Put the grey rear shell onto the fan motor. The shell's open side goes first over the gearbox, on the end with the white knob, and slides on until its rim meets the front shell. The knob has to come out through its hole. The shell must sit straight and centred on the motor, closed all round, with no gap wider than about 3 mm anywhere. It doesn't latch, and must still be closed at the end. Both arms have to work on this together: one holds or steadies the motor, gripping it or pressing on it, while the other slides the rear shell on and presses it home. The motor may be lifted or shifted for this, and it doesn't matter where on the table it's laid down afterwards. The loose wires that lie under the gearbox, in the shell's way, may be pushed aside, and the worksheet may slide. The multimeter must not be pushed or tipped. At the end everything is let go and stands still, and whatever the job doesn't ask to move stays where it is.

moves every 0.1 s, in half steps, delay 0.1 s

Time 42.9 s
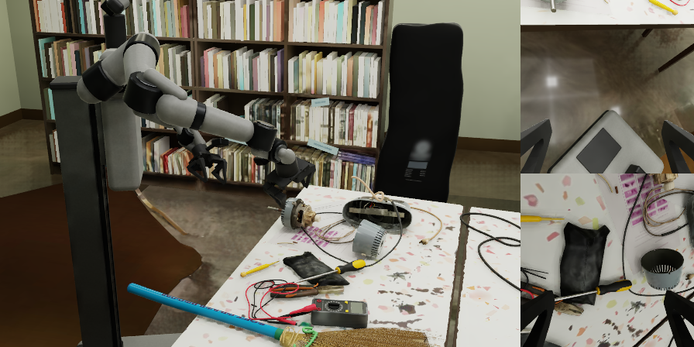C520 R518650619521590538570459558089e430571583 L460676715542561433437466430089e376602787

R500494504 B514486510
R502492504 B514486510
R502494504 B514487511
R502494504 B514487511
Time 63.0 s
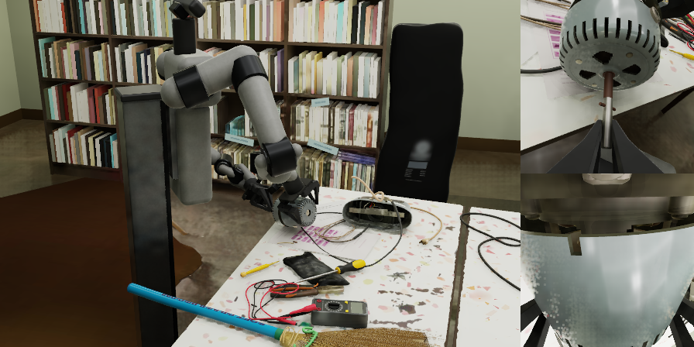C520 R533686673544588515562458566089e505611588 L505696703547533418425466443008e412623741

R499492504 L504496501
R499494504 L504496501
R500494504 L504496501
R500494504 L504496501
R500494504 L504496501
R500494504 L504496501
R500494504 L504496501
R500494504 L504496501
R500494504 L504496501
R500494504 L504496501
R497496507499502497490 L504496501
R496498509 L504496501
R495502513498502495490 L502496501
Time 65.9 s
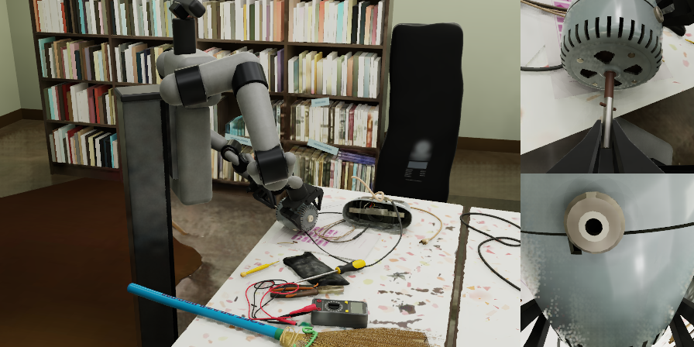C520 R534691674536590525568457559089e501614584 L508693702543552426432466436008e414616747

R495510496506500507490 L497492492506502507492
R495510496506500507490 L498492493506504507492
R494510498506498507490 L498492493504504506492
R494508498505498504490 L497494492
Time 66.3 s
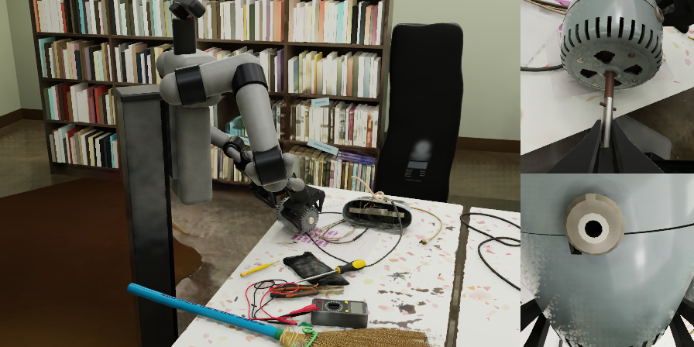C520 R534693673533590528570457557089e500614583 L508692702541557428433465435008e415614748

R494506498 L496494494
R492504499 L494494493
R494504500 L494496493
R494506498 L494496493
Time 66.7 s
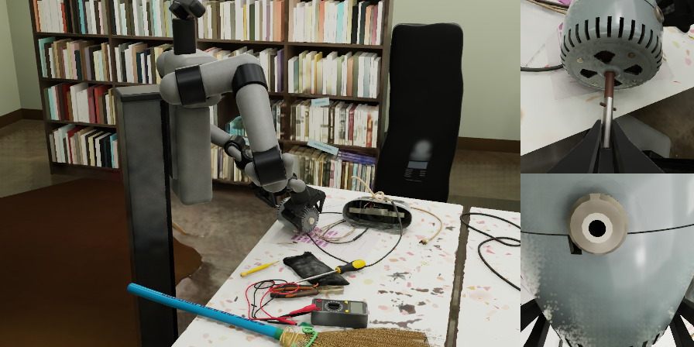C520 R534693673533590529570457557089e500614582 L508692702540557429433465434008e415614748

R494504498 L494496493
R494504500 L494496493
R494504500 L494496493
R494504498 L496496494
R494506498 L497496492
R494504498 L496496494
R494506498 L496496494
R494504498 L496496494
R496502499 L498496495
L497496497
R498500499 L499496497
L499496497
L498496499
L498496499
R498500499499500502514 L498496499
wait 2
R496502500
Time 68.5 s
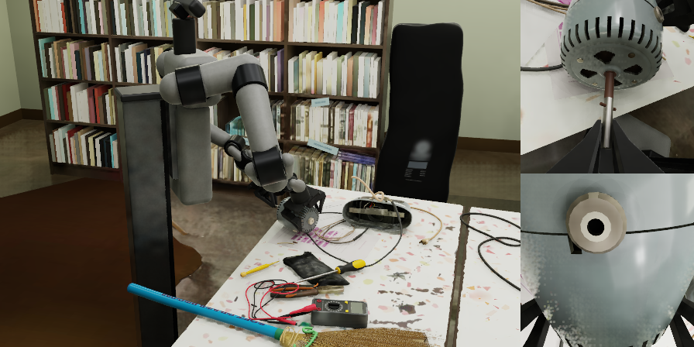C520 R534692674532590529570457556090e500614582 L508692702540557428433465435008e415614748

R500504496
R504506489
R505506487
R505506487
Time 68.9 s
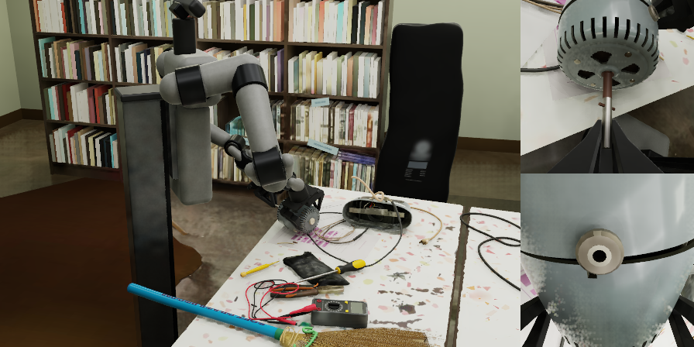C520 R533692675531590530570456556090e500614582 L508692702540557428432465435008e415614748

R504506489
R505506487
R505506487
R504506489
R504506489
R505506487
R505506487
R505506487
R505506487
R504506489
R504506489
R505504491
R505502493
R505502493
R504504491
R504504491
R505502491
R505502493
R503502493
R503504493
R504504491
R504498491
R502494490
R499490485
R498486482
R506484474
R512484470
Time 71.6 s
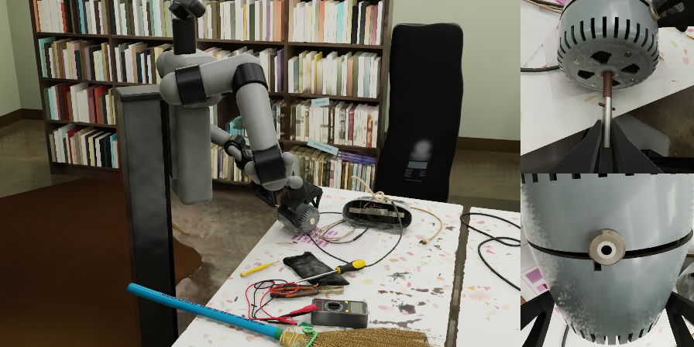C520 R532689674531590531570456557090e500612581 L508692702540557428432465435008e415614748

R513488471
R514492475
R512494479
R511496483
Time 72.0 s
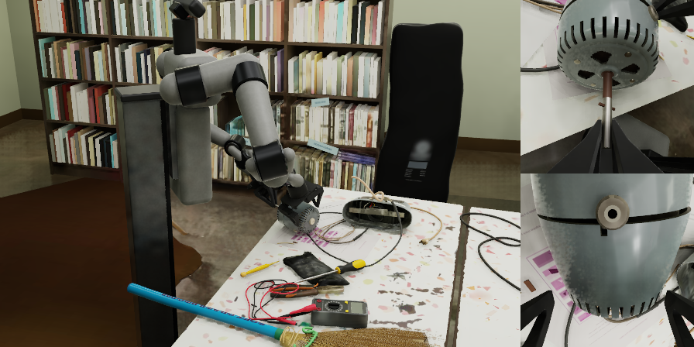C520 R532687671530590530570457557090e500610579 L508692702540557428432465435008e415614748

R513498488
R510500491
R510498491
R510500491
R510500491
R510500491
R509500493
R509500493
R508498495
R508498495
R508498495
R507498494
R507498494
R507500494
R507500492
R507498494
R507500494
R507500492
R506492490 L501498498500500500537
R503482486 L500498500501500498537
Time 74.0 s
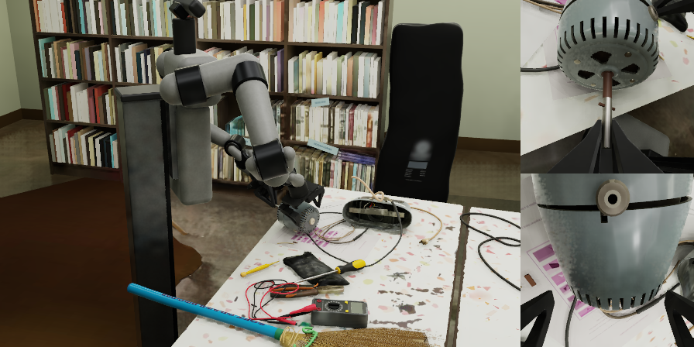C520 R532687670531590530570457557090e500608577 L508692702540557428432465435015e415614748

R501478486 L498496499498500499529
R502478484 L496498499498500499509
R496484481 L489494506
R498482482 L484488513
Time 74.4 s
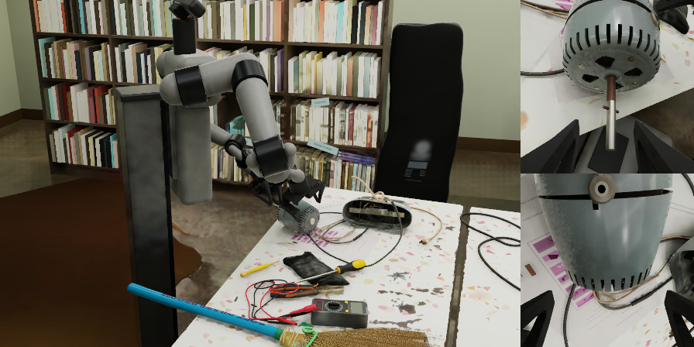C520 R532682669531590531570456557090e501606576 L509691703541556428432467435044e415613749

R498482482e512466492 L480484518
R499480480e514462492 L479482511
R507476483 L477482510
R510474487 L479480511
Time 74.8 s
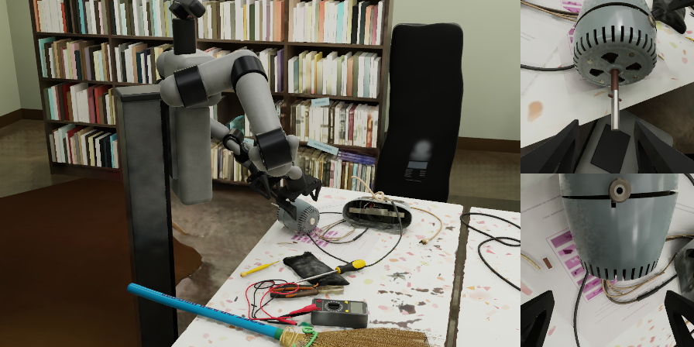C520 R530679666530591530570458558090e502601574 L507687708541557428432467435044e414608752

R508486490 L480484507
R505494491 L483490504
R505500491e509480504 L485492501
R505498493e513478505 L487492501
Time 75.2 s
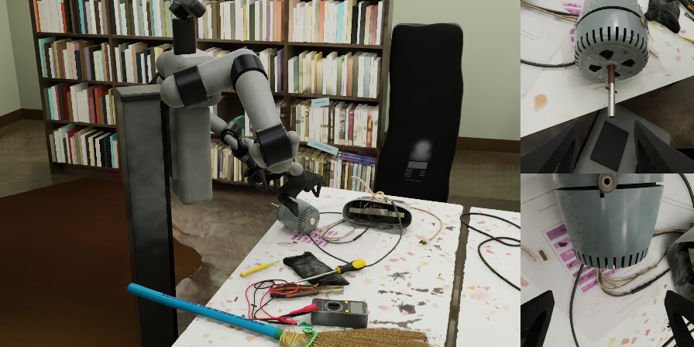C520 R529677666529591530570458557090e502598574 L505684711541557428432467435044e414603755

R514496492 L489490502
R513496499 L490494498
R510498497 L491498495
R508498497 L492502493
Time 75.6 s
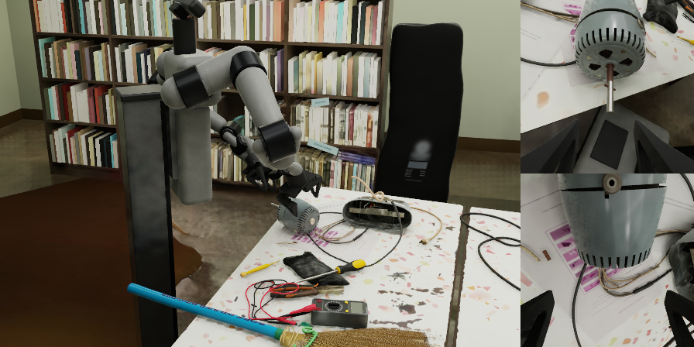C520 R530677666530591530570458558090e504597574 L505682712540557428431467435044e414600756

R508498497 L492502493
R508498497 L492502493
R508498497 L494500493
R508498497 L494502493
R508498497 L494502493
R506498496 L494500493
R505498498 L494500493
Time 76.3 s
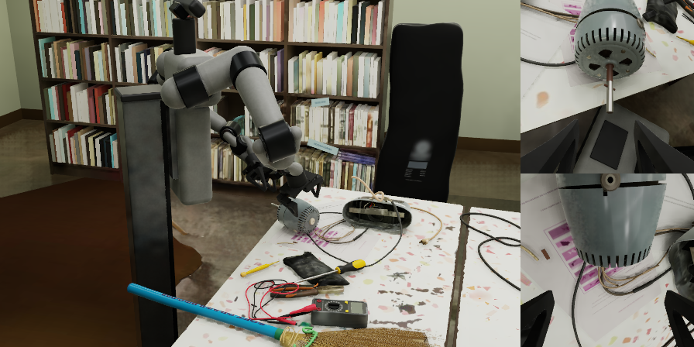C520 R530677665531591530570458557090e504597574 L505682712541557428431467435044e414600756

L494502493
L494502493
L494500493
L492502493
L494502493
L494502493
L494502493
L492502493
L492502493
L494500493
L495498496
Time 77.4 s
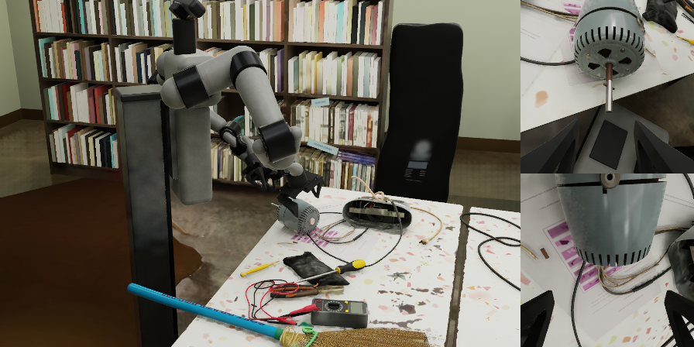C520 R531677665531591529570458557090e504597574 L504683712540557428432467435044e413600756

L495500496
L496500494
L496500494
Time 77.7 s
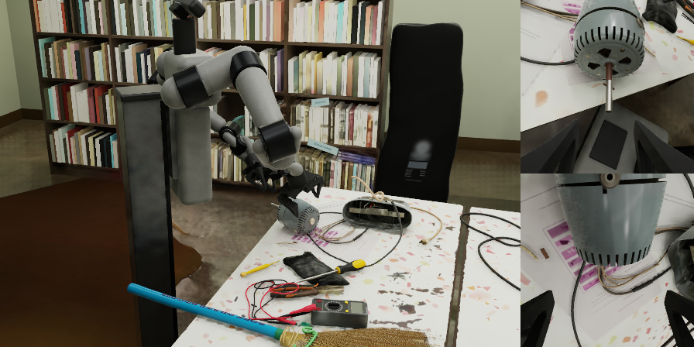C520 R531677665531591529570458557090e504597574 L504682712540557428432467435044e414600756

done
